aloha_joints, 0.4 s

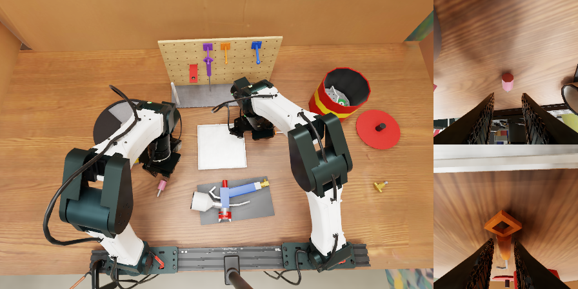R joints 24 132 97 -65 20 -66, 386 -144 14, -1 -37 -93, 100 1 -1, 28. L joints -13 111 72 -75 -3 6, 238 200 56, -39 13 -91, -34 -94 1, 36. Camera 68 26 801, 34 0 -94, -3 -100 -1
[-0.233, 1.934, 1.252, -1.311, -0.045, 0.104, 0.37, 0.416, 2.305, 1.700, -1.127, 0.343, -1.150, 0.29]

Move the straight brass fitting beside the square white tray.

[-0.233, 1.934, 1.252, -1.311, -0.045, 0.104, 0.38, 0.416, 2.301, 1.693, -1.121, 0.344, -1.150, 0.24]
